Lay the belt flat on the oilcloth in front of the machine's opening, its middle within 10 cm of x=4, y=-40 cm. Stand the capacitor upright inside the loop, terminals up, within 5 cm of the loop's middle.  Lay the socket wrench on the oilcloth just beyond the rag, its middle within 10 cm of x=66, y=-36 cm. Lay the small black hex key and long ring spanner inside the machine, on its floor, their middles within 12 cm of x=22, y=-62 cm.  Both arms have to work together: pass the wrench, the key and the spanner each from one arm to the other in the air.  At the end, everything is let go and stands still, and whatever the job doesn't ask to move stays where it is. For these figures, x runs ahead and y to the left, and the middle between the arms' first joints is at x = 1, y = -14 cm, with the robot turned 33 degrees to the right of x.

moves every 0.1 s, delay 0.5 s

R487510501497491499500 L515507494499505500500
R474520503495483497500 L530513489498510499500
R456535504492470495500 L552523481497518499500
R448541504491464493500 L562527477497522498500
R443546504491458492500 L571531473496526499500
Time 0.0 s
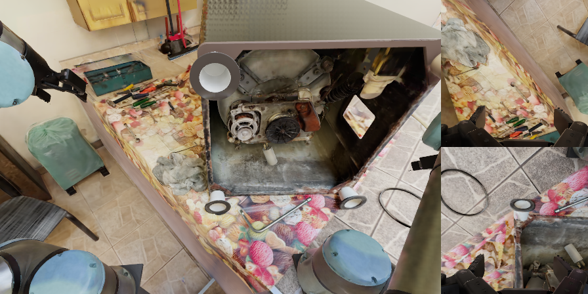C545 R628599334496587549400500492088 L398574370496588547400499493088

R444545503492458492500 L571531472496526499500
R446544502493457493500 L571532472496526499500
R447543502494457493500 L570532471496525499500
R448543502495457493500 L569531470496525500494
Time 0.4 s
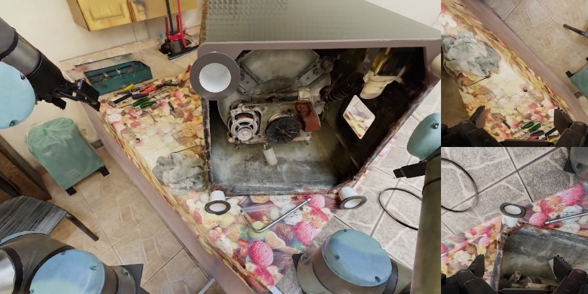C545 R615609335486591539408503461088 L413581364505590544401500512088

R449543502495457492500 L569531469497525501494
R451541502495458491500 L569530469498525501490
R452539502496458490500 L569530468498525502500
R452537502497458489500 L569530467498524503492
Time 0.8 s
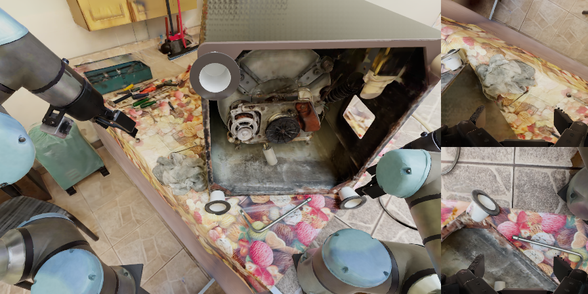C545 R594625336479596520443505418088 L439593354520592535410503543088

R453537502497458488500 L569530467499523504500
R458534501498463489500 L570529468500522504492
R464532501499467490500 L570529469500522504495
R476529501500478493500 L565526473499520504492
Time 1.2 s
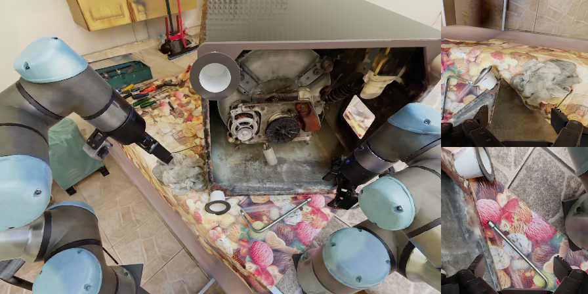C545 R576641336483599504494503400088 L465604343528593524428504569078

R486528501501486495500 L559524476499518505500
R495517500501496498500 L545516484499514504500
R498507500 L535512488500511503500
L517505495500505501500
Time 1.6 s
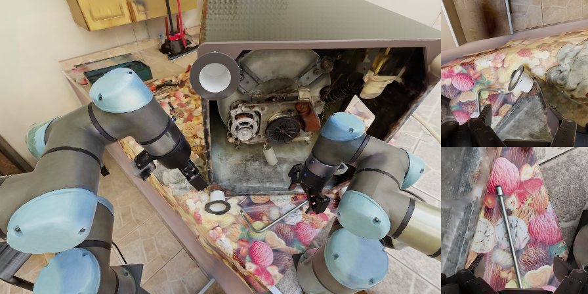C545 R560653337497600497541498409088 L491615331529594515451501587070

L508502497
hold
hold
hold
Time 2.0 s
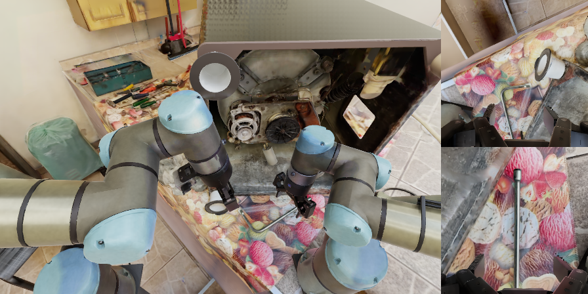C545 R556660337502600497552497414088 L508622325526596509468500595065

R500511500500500500466
R499522499500500500466
R500531499499501500460
R499532499500501500460
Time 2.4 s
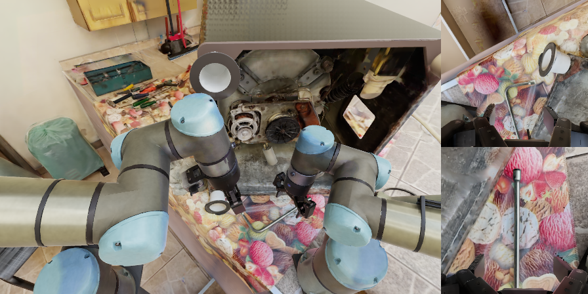C545 R556660337502600497552497414088 L510623324526596508470500595065

R500528499500501500471
R500523498500500500478
R501511499499500500493
R501505499
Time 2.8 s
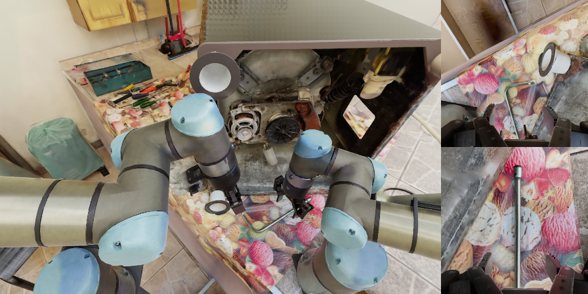C545 R556666337502600497551497414055 L510623324526596508470500595065

hold
hold
hold
hold
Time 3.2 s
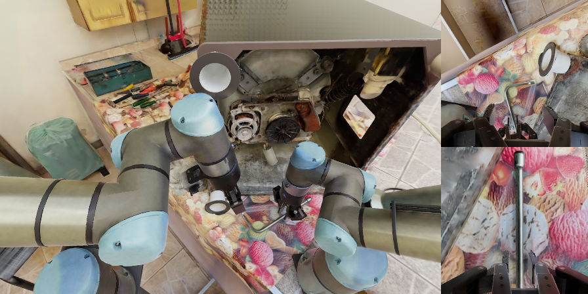C545 R556675336502600497551497414026 L510623324526596508470500595065

R500503500
R500507500
R500507499500500500475
R500503499500500500475
R500500499500500500475
R501500500500500499490
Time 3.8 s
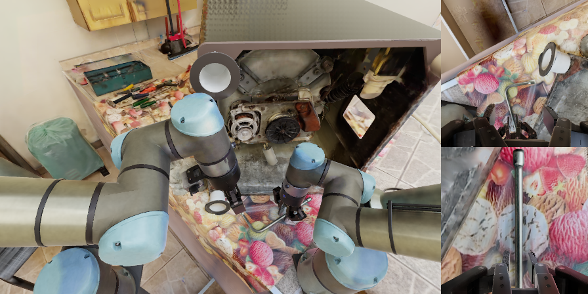C545 R556675337501600497551497414026 L510623324526596508470500595065

R500500500500500500490
R500500500500500500490
hold
hold
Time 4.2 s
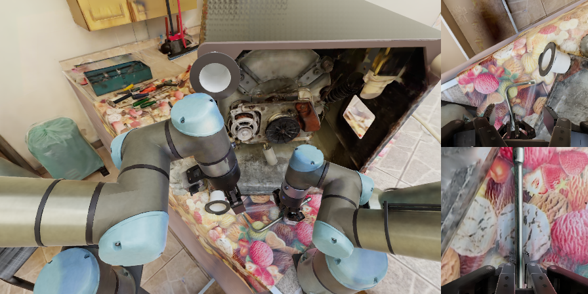C545 R556677336501600497551496414011 L510623324526596508470500595065

hold
R500494500
R500488500
R502471499500501501490
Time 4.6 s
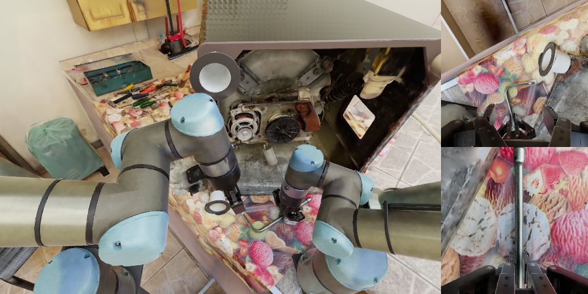C545 R556676336501600497551496414011 L510623324526596508470500595065

R505460497500502502490
R505456492499505507490
R504461488497507510490
R484463485496505512490
R465461484495502511490
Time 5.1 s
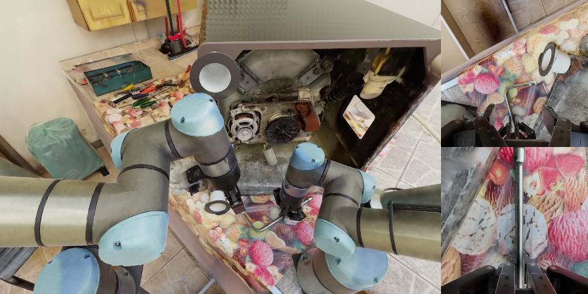C545 R556673336502600496551496414011 L510623324526596508470500595065

R449463484495501510490
R447465486495503509490
R446469498496510508490
R448471508496515506490
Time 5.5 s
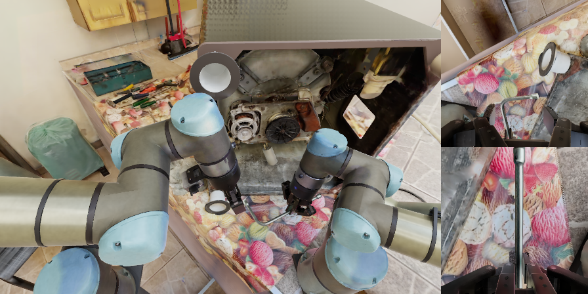C545 R558659333493600494545498411011 L510623324526596508470500595065

R458481507497513503490
R467489499499506501490
R483496496
R492498499
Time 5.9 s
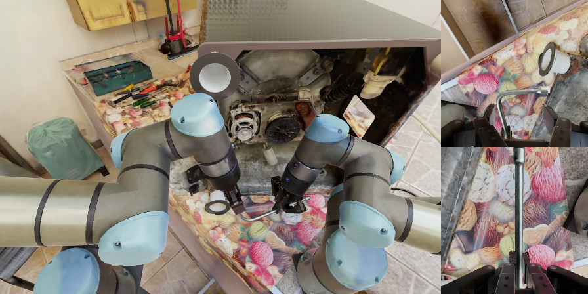C545 R538645327479597488541498409011 L510623324526596508470500595065

hold
hold
hold
hold
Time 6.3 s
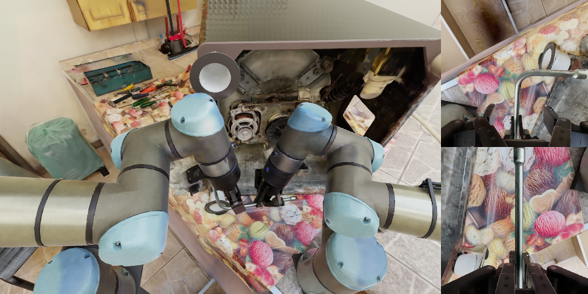C545 R525640328475596489530497405011 L510623324526596508470500595065

L503512501500500500482
L507524502500500500482
L508533503500500500465
L507531503500500500481
L505523502500500500482
L503517502
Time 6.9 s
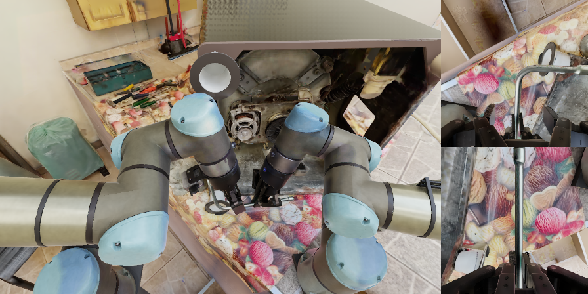C545 R525640328475596489530497405011 L511623324527596508470500595065

L501508501500500500470
L500504501500500500471
L499501500500500500472
L499501500500500500488
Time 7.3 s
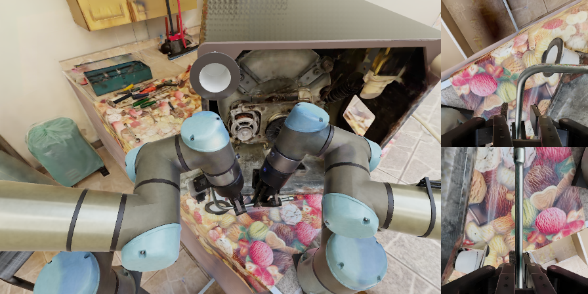C545 R525640328475596489530497405011 L514634325527596509470500595030

L499501500500500500490
L499501500500500500490
L499501500500500500490
hold
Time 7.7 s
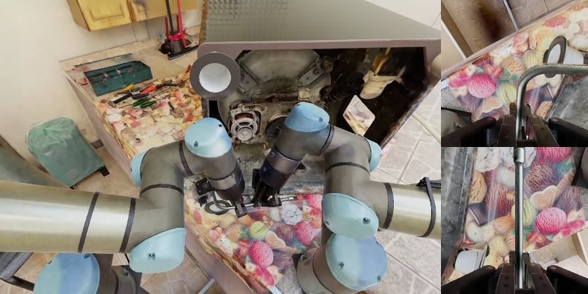C545 R525640328475596489530497405011 L514636325527596509470500595011

hold
hold
R500500500500500500532
R500500500500500500532
R505488502499500500532
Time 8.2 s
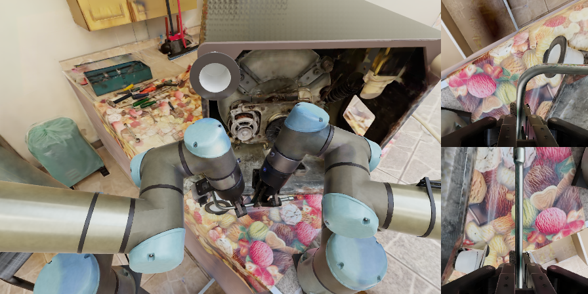C545 R525640328475596489530497405011 L514636325527596509470500595011

R511477503499500500521
R527479504498500501508 L486499498
R539491504 L472500496499500499490
R557507504497500501500 L451495505497501498490
R567516502496500500500 L442489516496501496490
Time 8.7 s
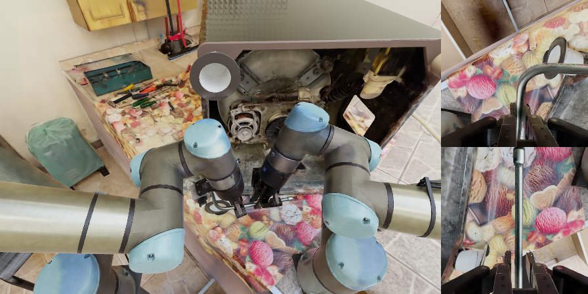C545 R525639329475596489530497405035 L514636325527596509470500595011

R575522501496500500500 L434482527494502497490
R574522499497500500500 L433480529492503499490
R574522497499501500500 L432479529488506503490
R574522495499502499500 L432478527485509506490
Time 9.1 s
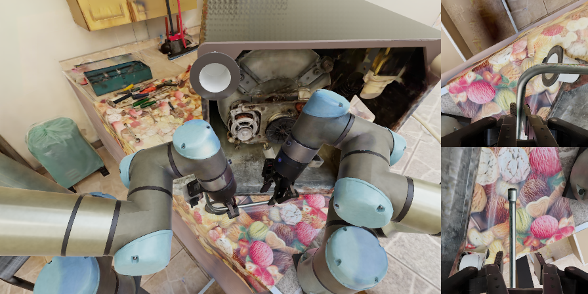C545 R538633330474596487531495405043 L505636325528596507470501595011

R575520494501502498506 L432479527482514511490
R576518494501501498506 L431479527481517514490
R576513494502501498512 L433483532482517516490
R577511495501501497507 L434486537484516516490
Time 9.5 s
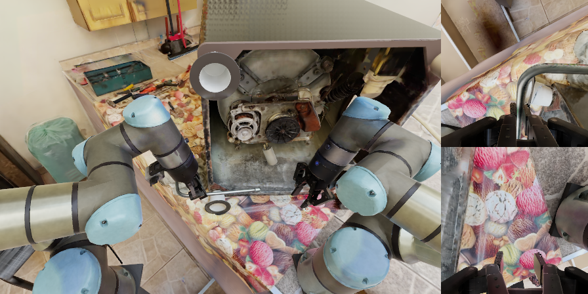C545 R565641331474595483530492405043 L480630335529596497474511596011

R577509495501501497512 L445495550490508511490
R577508495501500497506 L454501559495501506490
R577507494502500498512 L469512568502490499490
R577506494503500498506 L477517571505485495490
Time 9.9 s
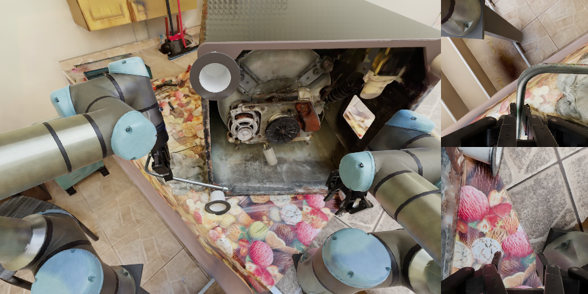C545 R593647329475596485528493404049 L455622344510595470489531594011

R577506494503500499512 L484526572510481490490
R576506494503500499506 L485529571512481488490
R576507494502500500512 L487536567514483487490
R576507494502500500506 L487540564515485487490
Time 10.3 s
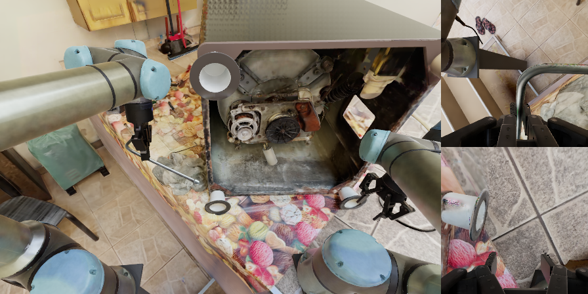C545 R618650328478597487527494404061 L438621362499592462491538592011

R575507496502499500512 L491546561516488487490
R573508496502499500506 L495548560517490486490
R563510497501500500509 L502551558517493486490
R553511497 L505552557517495487490
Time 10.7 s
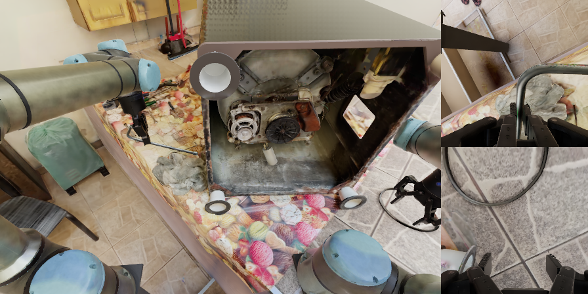C545 R650652326480598492527497404073 L431632391520595478472527592011

R532515498 L507551549515497489490
R518518498 L507549541513498491490
R504513499 L505541524507499494490
R501506498 L503534512503500497490
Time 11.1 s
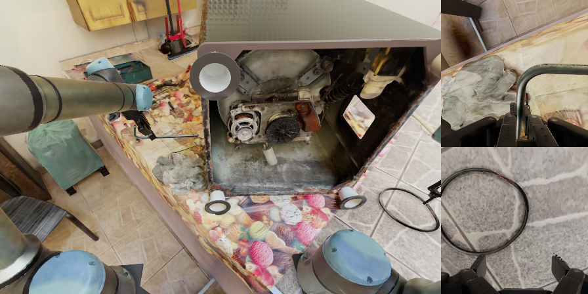C545 R677655326480598494528500404085 L428649414538592503464512592011

R499501499 L501523503
L501516502
L500508500
L500504499
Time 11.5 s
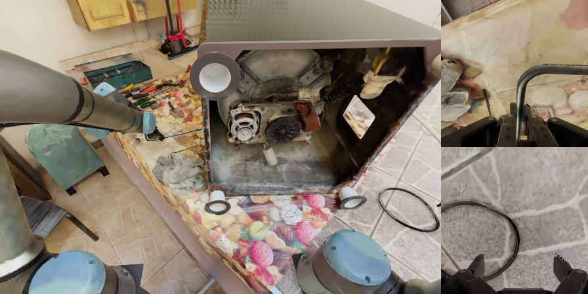C545 R686660325480598494527500404088 L431667429548585520462501592011

hold
hold
hold
hold
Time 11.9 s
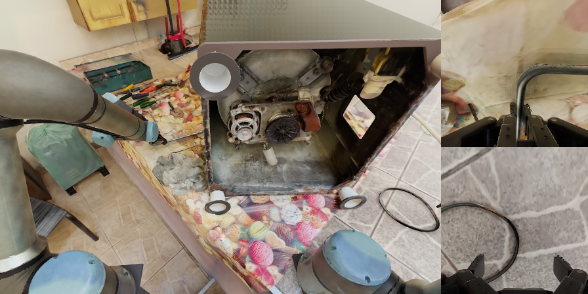C545 R686660325480598494527500404088 L431674430549585520462501592011

L500500500500500500521
L500500500500500500521
L500500500500500500521
L500500500500500500511
L500487499
L499474498500500502500
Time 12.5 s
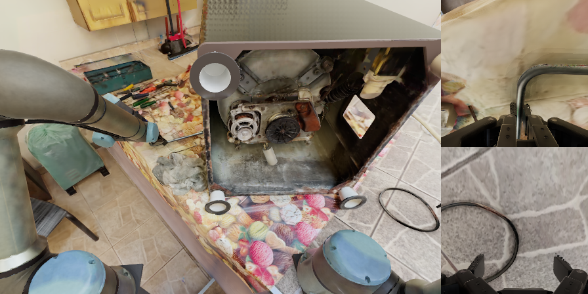C545 R686660325480598494527500404088 L431674430549585520462501593011

L512467492496499509505
L526471488493498517505
L543473481489497524525
L548473478489497527521
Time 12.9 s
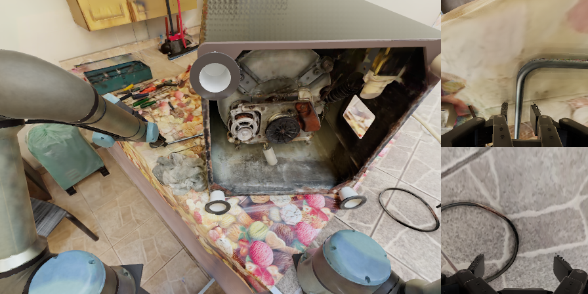C545 R686660325480598494527500404088 L431673430549585519462501593032

L544478480491497524540
L534485485493498519528
L518500492496498511531
L510510496498499505521
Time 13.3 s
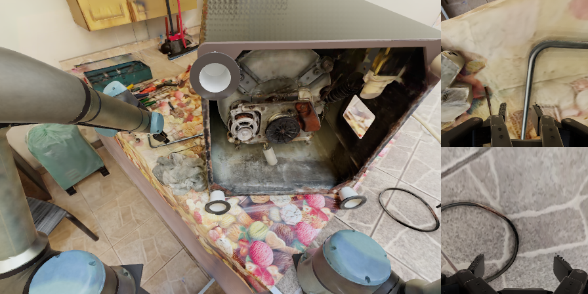C545 R686660325480598494527500404088 L438663425533594513460502592037

L502512499500500501509
L501506500
hold
hold
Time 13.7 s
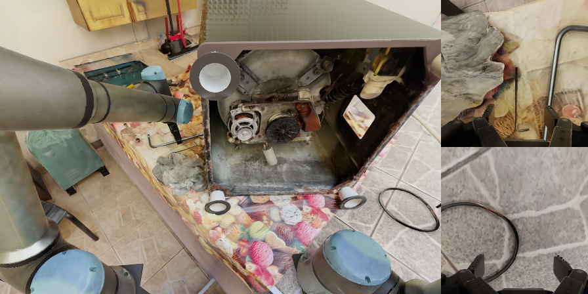C545 R686660325480598494527500404088 L452657419507600503457501590078

hold
hold
R499511500500498500469 L499511501500499500461
R498521500500497500469 L497521501500499500461
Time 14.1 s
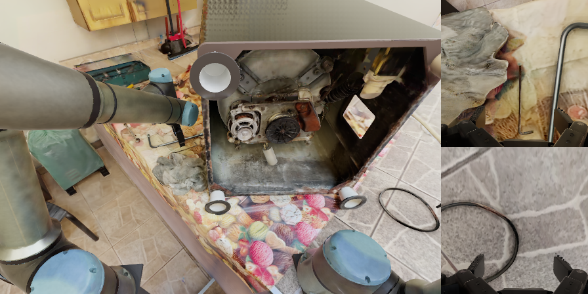C545 R686660325480598494527500404088 L452660419507600503457501590088

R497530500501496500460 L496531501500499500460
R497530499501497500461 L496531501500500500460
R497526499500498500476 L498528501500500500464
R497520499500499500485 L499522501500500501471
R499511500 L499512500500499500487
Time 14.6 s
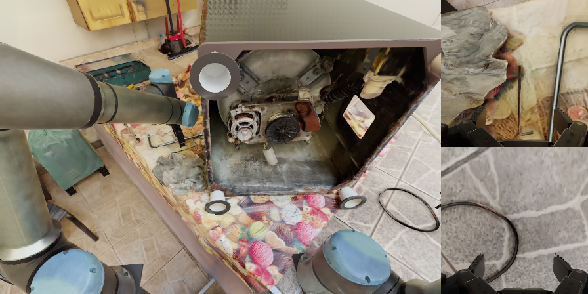C545 R685664325480598493529500404071 L452664420507600503456500590070

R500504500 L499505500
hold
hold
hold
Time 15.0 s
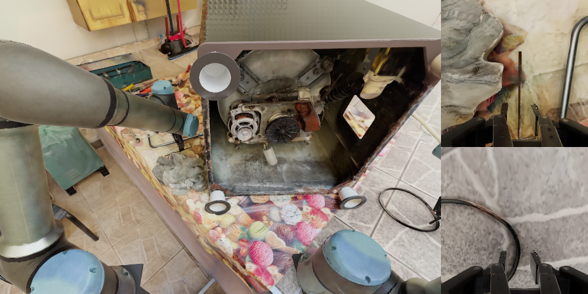C545 R684673325480598493532500405032 L451674420506600503456500590019

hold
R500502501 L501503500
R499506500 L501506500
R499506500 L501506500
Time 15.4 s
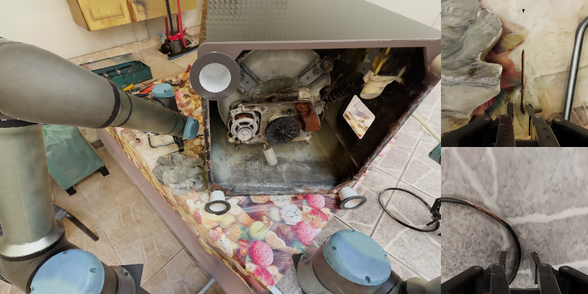C545 R684675325480598493532500405033 L451675420506600503456500590018

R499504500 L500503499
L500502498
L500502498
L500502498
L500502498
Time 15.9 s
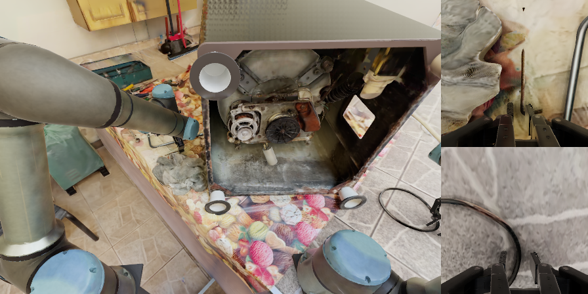C545 R684676325480598494532500405033 L451676420507600503455500590018

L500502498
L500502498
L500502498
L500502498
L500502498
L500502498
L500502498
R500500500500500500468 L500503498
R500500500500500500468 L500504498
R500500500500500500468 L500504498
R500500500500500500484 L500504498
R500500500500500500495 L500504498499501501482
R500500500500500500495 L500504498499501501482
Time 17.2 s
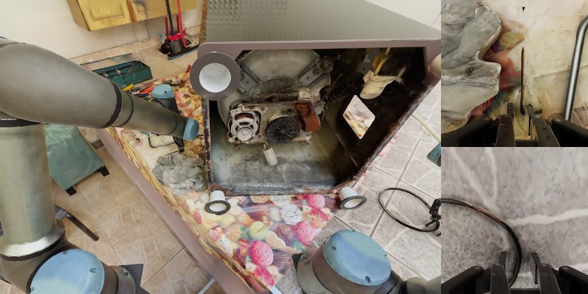C545 R684676325480598494532500405032 L451676421507600504455500590018

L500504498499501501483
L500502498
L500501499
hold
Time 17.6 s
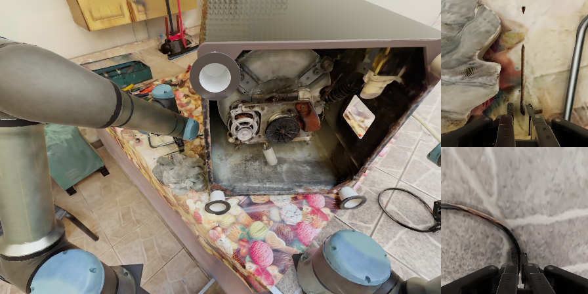C545 R684676325480598494532500405005 L451676421507600504455500590018

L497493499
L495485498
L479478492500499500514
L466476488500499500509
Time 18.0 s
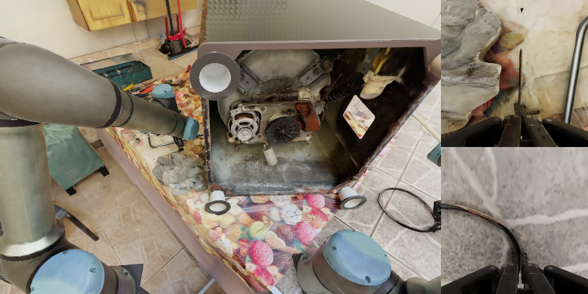C545 R684676325480598494532500405005 L451676420506600503456500590000

L456489482500499500515
L458501481
L470514485501500500506
L483517490
